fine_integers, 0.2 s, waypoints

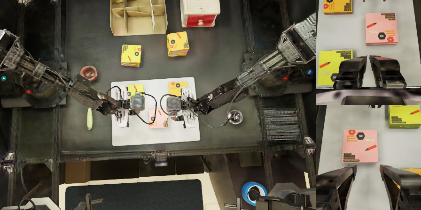R -153 -55 63, 0 58 -82, 100 2 2, 40. L -138 83 63, 0 -56 -83, -100 1 -1, 4. Camera -312 13 1002, 20 -1 -98, -5 -100 0
-15252,-5489,6347,-18514,-18943,-6078,4029,-13786,8263,6276,18728,-18958,5785,387

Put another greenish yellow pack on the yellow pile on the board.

-8536,-4062,6226,-18982,-18588,-6215,3988,-6876,11143,6476,18733,-19127,5627,323
